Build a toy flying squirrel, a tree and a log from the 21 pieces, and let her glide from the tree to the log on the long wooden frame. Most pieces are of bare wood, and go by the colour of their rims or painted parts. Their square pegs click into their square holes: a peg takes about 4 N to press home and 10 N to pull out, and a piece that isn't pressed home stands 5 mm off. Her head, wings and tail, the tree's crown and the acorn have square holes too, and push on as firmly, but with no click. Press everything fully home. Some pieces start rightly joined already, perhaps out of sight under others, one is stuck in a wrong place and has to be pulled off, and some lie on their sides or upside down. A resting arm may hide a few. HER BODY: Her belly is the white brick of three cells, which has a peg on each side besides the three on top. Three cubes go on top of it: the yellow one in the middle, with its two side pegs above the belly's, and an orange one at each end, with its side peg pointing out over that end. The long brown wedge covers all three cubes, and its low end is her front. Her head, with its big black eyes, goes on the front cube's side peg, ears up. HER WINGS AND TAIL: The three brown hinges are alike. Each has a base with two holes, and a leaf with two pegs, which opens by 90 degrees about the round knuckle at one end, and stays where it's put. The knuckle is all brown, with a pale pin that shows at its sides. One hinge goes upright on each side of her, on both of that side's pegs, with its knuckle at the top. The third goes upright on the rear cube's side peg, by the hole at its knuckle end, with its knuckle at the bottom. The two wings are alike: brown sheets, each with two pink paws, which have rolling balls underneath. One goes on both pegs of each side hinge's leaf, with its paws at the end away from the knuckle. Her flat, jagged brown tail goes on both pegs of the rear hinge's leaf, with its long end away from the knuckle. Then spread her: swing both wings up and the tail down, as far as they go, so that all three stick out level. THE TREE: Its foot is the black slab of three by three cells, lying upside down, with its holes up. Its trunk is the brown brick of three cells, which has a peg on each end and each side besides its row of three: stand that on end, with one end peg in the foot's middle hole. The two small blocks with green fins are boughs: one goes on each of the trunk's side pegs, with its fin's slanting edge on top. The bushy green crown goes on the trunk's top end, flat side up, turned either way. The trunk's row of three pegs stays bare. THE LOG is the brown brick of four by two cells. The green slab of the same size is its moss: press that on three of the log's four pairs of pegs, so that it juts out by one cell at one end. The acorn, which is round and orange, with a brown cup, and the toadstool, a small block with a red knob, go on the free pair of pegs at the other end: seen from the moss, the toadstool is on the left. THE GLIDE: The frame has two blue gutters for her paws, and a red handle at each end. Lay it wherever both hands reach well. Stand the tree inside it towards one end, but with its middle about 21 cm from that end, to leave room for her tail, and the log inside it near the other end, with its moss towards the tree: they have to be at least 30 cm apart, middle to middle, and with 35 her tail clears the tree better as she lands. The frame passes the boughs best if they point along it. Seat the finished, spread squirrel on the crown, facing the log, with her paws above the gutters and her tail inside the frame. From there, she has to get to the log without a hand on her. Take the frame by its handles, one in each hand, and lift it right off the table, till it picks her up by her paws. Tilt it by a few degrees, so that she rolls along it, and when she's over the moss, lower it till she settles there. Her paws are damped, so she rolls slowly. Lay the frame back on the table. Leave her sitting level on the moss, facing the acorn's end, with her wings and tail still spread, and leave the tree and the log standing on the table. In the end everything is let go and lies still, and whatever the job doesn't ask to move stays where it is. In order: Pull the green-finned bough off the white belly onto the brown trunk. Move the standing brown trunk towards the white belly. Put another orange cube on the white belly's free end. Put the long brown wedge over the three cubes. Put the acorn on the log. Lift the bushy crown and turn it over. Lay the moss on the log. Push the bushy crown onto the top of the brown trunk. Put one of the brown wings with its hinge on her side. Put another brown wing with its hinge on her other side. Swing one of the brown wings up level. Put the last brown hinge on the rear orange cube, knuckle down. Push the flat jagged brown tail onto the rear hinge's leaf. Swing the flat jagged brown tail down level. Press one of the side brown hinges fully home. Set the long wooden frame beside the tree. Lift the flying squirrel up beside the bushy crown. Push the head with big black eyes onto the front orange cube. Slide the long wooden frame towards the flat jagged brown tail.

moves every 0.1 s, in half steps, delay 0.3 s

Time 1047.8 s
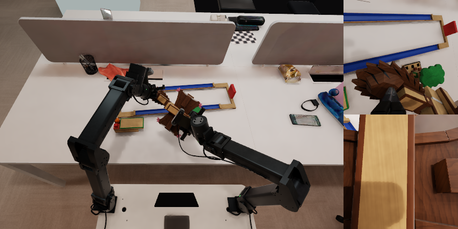C558 R517682362467545583554437556031 L483670383544577547589456490000

L499508504
L499508503
L498506501
L498506501
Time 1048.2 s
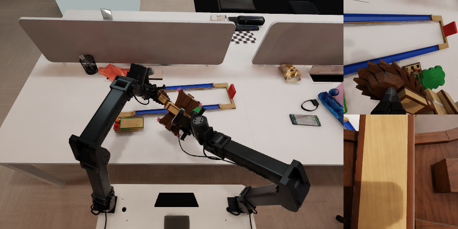C558 R517682362468545583554437555031 L484671384544577547589455490000

L498506501
L498506501
L498506501
L498504501
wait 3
